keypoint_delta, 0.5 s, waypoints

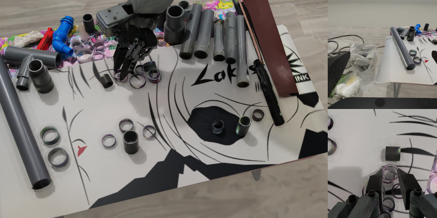R -85 681 454, -36 88 -30, -57 5 82, 20. L -247 489 64, -29 30 91, 95 -2 31, 101. Camera 705, 0 88 48, 100 0 0

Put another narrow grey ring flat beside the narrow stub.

R500464500497501504502501496
